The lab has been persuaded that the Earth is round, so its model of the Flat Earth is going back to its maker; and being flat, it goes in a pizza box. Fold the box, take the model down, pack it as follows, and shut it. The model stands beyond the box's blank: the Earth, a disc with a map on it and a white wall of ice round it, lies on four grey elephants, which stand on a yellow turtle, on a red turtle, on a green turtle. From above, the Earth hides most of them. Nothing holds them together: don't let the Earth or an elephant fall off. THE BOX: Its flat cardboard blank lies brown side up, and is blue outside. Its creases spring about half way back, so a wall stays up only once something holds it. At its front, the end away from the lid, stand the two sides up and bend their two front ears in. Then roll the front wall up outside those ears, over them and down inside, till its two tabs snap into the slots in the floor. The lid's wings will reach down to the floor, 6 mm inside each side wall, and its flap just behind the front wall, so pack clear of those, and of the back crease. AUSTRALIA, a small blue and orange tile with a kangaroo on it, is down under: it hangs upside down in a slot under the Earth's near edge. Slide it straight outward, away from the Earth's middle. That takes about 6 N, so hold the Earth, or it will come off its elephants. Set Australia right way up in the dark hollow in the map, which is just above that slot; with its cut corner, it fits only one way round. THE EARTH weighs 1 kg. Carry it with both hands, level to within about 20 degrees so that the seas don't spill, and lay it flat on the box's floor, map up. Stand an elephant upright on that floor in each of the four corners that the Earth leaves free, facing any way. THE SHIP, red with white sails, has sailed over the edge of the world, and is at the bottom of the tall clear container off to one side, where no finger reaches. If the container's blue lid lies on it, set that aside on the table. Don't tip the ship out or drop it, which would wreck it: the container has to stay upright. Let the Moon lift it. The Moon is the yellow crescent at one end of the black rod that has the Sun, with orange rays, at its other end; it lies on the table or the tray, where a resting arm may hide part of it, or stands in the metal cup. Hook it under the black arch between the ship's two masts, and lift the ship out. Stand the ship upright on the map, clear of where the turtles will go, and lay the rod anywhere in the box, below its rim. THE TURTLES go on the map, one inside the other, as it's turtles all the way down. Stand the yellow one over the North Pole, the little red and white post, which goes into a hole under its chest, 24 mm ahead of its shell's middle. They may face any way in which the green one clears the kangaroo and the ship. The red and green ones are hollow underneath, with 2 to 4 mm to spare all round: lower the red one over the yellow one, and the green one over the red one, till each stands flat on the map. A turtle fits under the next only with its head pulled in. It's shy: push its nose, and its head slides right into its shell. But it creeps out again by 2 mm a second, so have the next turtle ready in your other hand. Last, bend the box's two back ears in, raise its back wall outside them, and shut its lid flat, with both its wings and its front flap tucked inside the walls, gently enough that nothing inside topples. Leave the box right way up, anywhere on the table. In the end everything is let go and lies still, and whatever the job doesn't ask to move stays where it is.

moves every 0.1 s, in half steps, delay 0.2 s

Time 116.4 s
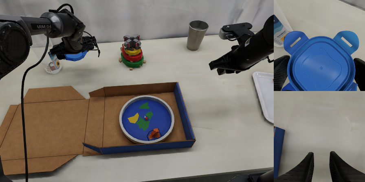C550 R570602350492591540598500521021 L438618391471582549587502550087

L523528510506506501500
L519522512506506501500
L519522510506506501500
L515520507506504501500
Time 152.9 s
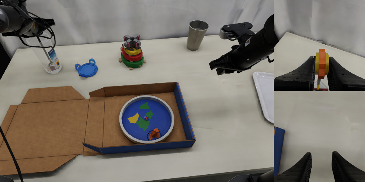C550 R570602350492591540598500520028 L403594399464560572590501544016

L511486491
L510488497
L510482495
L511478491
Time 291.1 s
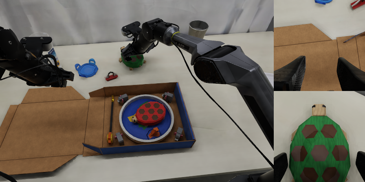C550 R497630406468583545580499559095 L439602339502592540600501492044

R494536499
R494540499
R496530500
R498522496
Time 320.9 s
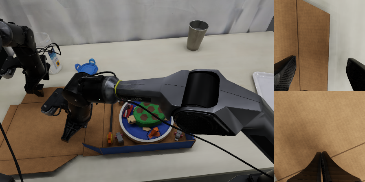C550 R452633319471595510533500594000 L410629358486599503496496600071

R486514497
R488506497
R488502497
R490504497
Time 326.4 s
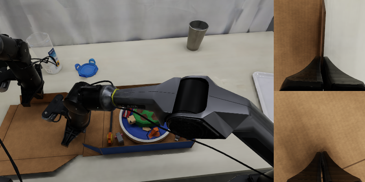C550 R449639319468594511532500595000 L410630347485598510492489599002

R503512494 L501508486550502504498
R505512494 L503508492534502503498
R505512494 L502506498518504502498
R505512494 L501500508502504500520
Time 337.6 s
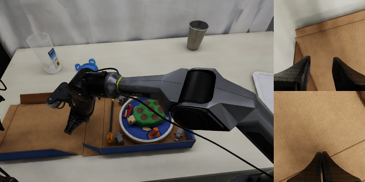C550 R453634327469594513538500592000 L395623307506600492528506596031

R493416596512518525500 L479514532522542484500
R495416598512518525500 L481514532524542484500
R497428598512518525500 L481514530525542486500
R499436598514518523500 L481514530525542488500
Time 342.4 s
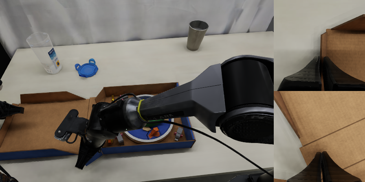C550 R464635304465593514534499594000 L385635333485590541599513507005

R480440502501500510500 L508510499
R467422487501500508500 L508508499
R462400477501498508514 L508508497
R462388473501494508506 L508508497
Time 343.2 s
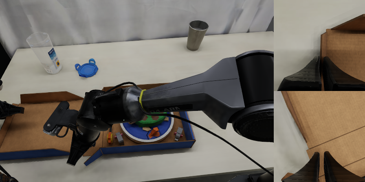C550 R460623302463592512529499596007 L385635333485590541599513507005

R493406493501478510500 L508508499
R494412495501480510507 L508508499
R496420498501482510507 L508508499
R496420498501482510500 L508508499
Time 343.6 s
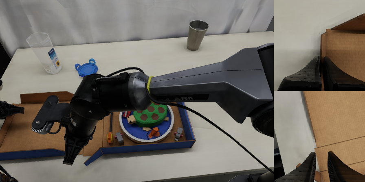C550 R459612299459591506514500599019 L385635333485590541599513507005

R494422497501484512507 L508508499
R496428500501486512507 L508508499
R496434502501490510500 L508508497
R496436502501490510500 L508508497
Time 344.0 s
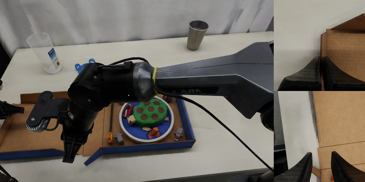C550 R459607298458591502505500600027 L385635333485590541599513507005

R496438502501492510500 L508508499
R498438502501492510500 L508508499
R498438502501492510500 L508508499
R498444502501494510500 L508508499
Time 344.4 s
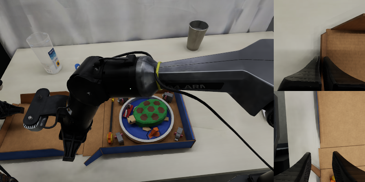C550 R459604297457590500499500600029 L385635333485590541599513507005

R496448504501498510500 L508508499
R498452504499500510500 L508508497
R497454506499500508500 L508508499
R497454506499500508500 L508508499
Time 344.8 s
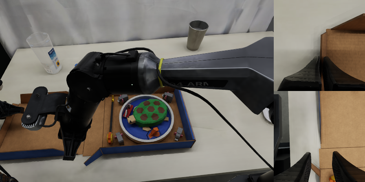C550 R459603297456590499496500600029 L385635333485590541599513507005

R497456506501500508500 L508508497
R498464504501500508500 L508508497
R498476502 L508508499
R498490500 L508508499
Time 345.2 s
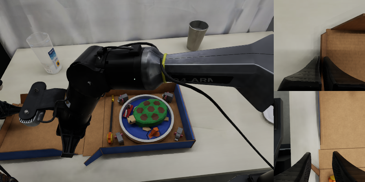C550 R459599297454589498496500600029 L385635333485590541599513507005

L508508499
L508508497
L508508499
R509520489498510496495 L508508499
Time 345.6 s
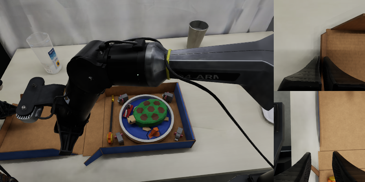C550 R458597297452588499496500600029 L385635333485590541599513507005

R516538475499520492495 L508508499
R525556468499530492491 L508508499
R525564462501532492493 L508508497
R525564462500532496490 L508508499
R525562464500530498493 L508508499
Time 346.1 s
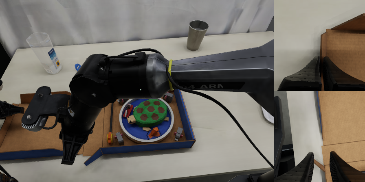C550 R462602294457590502507501600020 L385635333485590541599513507005

R525560464500528500492 L508508497
R523560464500526500495 L508508497
R523556464500524502491 L508508499
R521552466500522502495 L508508499
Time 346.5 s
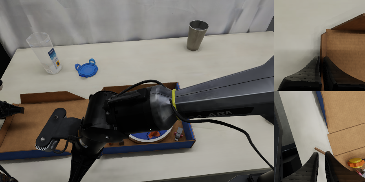C550 R467613288461591509524500597007 L385635333485590541599513507005

R514534477500514502500 L508508499
R505518486500506502500 L506508499
R498524496 L508508497
R498536500 L508508497
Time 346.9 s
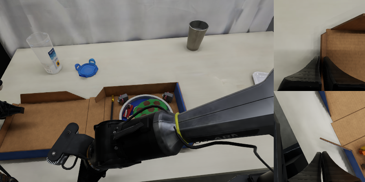C550 R471619284462592514536501593000 L385635333485590541599513507005

R498550500 L508508499
R500560500 L508508499
R500560500 L508508499
R500558500 L508508497
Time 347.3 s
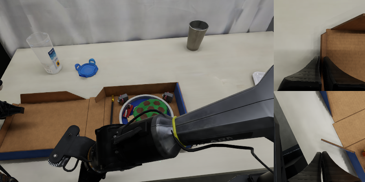C550 R470622284461591514535501594000 L385635333485590541599513507005

R500542500 L508508497
R502528500 L508508497
R487518511 L508508499
R472514524 L508508499
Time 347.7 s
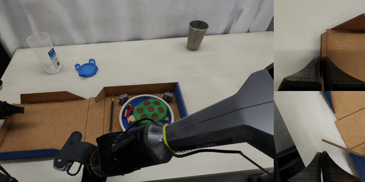C550 R469628284461591514535501594000 L385635333485590541599513507005

R463512535 L508508497
R462510541 L508508497
R468512545 L508508499
R473514550502498496500 L508508499
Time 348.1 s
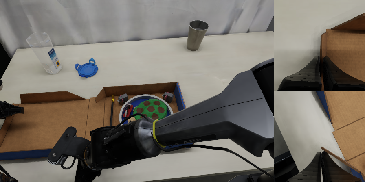C550 R463629289460591514535501594000 L385635333485590541599513507005

R483514555 L508508497
R493514558 L508508499
R505514555 L508508499
R515514552 L508508497
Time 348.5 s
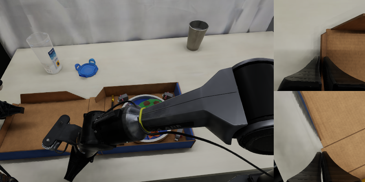C550 R459628296460590514535501594000 L385635333485590541599513507005

R524516546 L508508497
R528516543 L508508499
R524514526 L508508499
R515510511 L508508499
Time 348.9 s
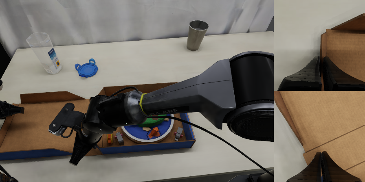C550 R461629305461591514535501594000 L385635333485590541599513507005

R506508503 L508508497
R504508498 L508508499
R491506485 L508508499
R479502470 L508508499
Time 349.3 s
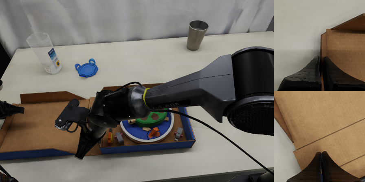C550 R463630307461591514535500594000 L385635333485590541599513507005

R475486468 L508508497
R473474465 L506508497
R486452479500498498514 L508508499
R495436490500496498506 L508508499
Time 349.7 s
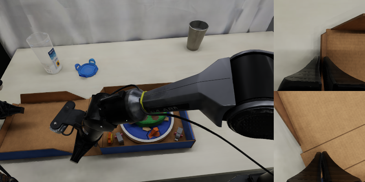C550 R460628304460591514535501594000 L385635333485590541599513507005

R501430492502488500505 L508508499
R499428490502480502500 L508508499
R497424486502472502511 L506508497
R498420482502466504509 L508508497
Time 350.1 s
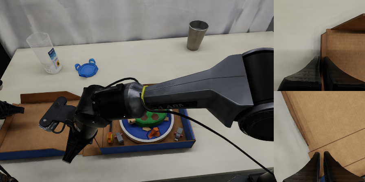C550 R459619302460591513531500595006 L385635333485590541599513507005

R499422484502466504511 L508508497
R499428484501466506507 L508508497
R499430484501468506511 L508508499
R499430484503466508508 L508508499
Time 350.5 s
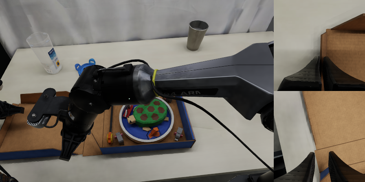C550 R459606299456590505511500599022 L385635333485590541599513507005

R499450488501476506500 L506508497
R501472494502488502500 L506508497
R500488498 L508508499
R500494498 L508508497
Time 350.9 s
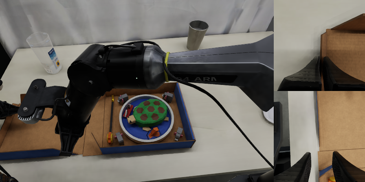C550 R458598298452588499498500600029 L385635333485590541599513507005

R498494500 L508508499
R498496500 L508508499
L506508497
L508508497
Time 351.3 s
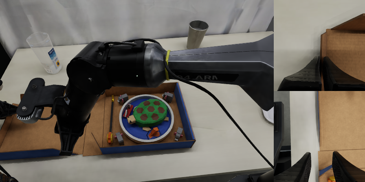C550 R458597298452588499497499600029 L385635333485590541599513507005

L508508499
L508508499
L506508497
L508508497
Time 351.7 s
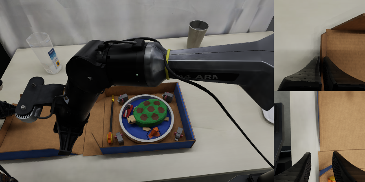C550 R458597298452588499497500600029 L385635333485590541599513507005

L510484499498504502496
L514460499499504506496
L518436500501502508496
L520422500503504510496
L524418500503506508496
L528416500501506506496
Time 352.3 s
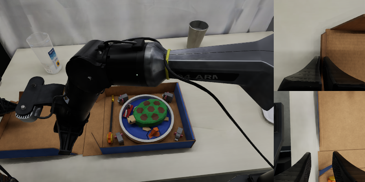C550 R458597298452588499497500600029 L386630333481589541598517507004

L532416499497504508496
L534416499495504510497
L536420499493500513497
L537422495493500515497
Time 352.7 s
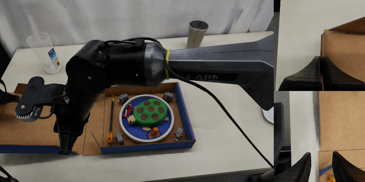C550 R458597298452588499497500600029 L389616334477588542597522507004

L539424495493500515497
L539426495495500514497
L541428496495500514497
L541428496497500514498
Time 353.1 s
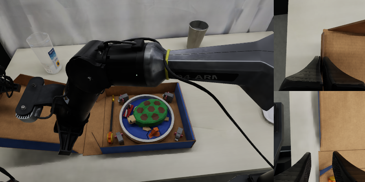C550 R458597298453588499497500600029 L395604335471587540595529506003

L543430494497500514498
L545432494497500514498
L547434494499500514498
L547434496499500514498
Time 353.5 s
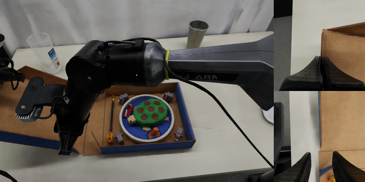C550 R458597298453588499497500600029 L402593335465585539593535506003

L549436496499500514498
L551438494499500514498
L547440496499500516498
L543444496499500516498
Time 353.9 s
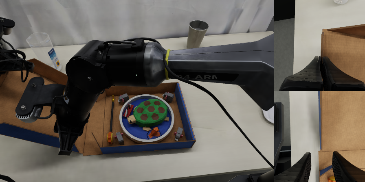C550 R458597298453588499497500600029 L412584336460583539591541506003

L523460494499500512498
L505476494499500508498
L492486495499500506498
L490488495
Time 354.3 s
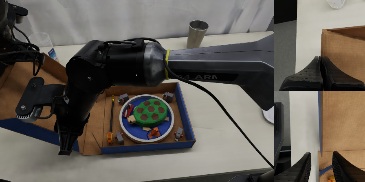C550 R458597298453588499497500600029 L420577336456581539589545506003

L490488495
L488490495
L490490495
L490492495
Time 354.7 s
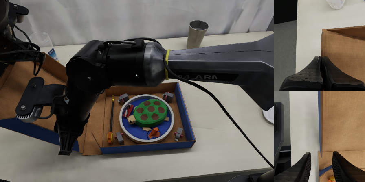C550 R458597298453588499497500600029 L420577336456581539589545506003

L492492495
L494494495
L496496498
hold
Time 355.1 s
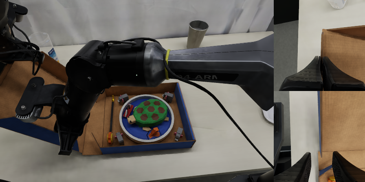C550 R458597298453588499497500600029 L419576336455581538588547506003

hold
hold
R488522497
R476544496500498502500
R468554495
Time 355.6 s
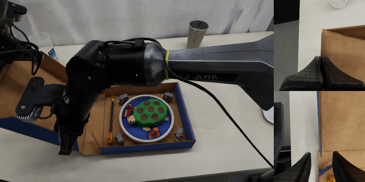C550 R458597298453588499497500600029 L419576335455581538588547506003

R466554493
R469548491
R469540491
R476522494
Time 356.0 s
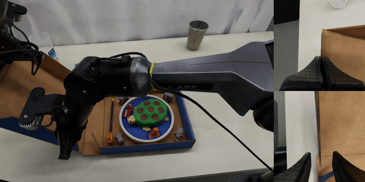C550 R455606298454589499498500600029 L419576335455581538588547506003

R484506495
R491496493
R491492493
R491492493
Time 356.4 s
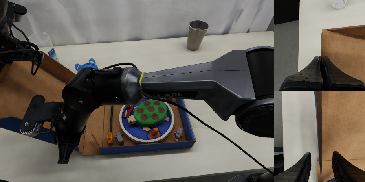C550 R453611298454589499497500600029 L419576335455581538588547505003

R493494493
R493494493500498502471
R496496496500500502471
R498498498500500500485
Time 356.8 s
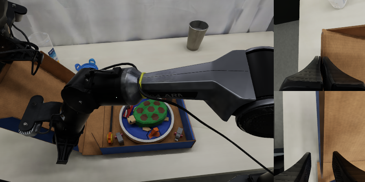C550 R452610297453588499497500600022 L419576335455581538588547505003

hold
hold
hold
hold
